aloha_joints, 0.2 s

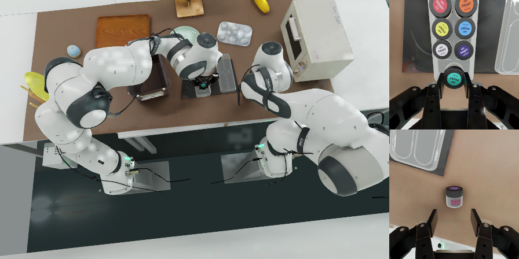R joints 8 -46 17 -173 15 127 -6, 248 -306 66, -2 1 -100, 33 -94 -1, 57. L joints -39 11 -25 -118 7 129 -67, 304 -77 77, 0 0 -100, 5 -100 0, 34. Camera -209 7 1086, 28 -2 -96, -10 -99 -1
[-0.673, 0.189, -0.438, -2.062, 0.130, 2.245, -1.164, 0.39, 0.140, -0.802, 0.301, -3.020, 0.255, 2.215, -0.108, 0.65]

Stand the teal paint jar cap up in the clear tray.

[-0.673, 0.189, -0.438, -2.062, 0.130, 2.245, -1.164, 0.00, 0.135, -0.778, 0.314, -3.010, 0.250, 2.243, -0.096, 0.65]
